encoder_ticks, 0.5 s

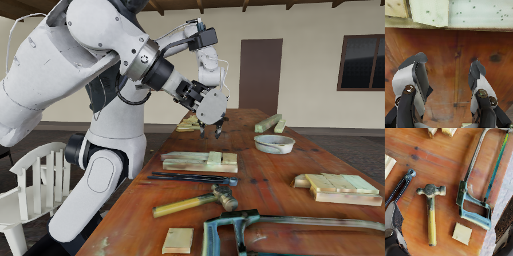R joints -111 -45 147 -121 -9 -27 72, 360 -436 260, 75 33 -57, 40 -92 -1, 120. L joints 151 86 -141 -94 -13 -12 -52, 350 15 93, -1 1 -100, -100 0 1, 50. Camera 365 -869 318, -10 97 -21, 100 10 0
782,1538,3723,669,1942,1741,2870,120,3768,3024,443,976,1904,1906,1462,50

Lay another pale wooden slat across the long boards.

782,1538,3723,669,1942,1741,2870,120,3668,2759,589,726,1990,1960,1508,50
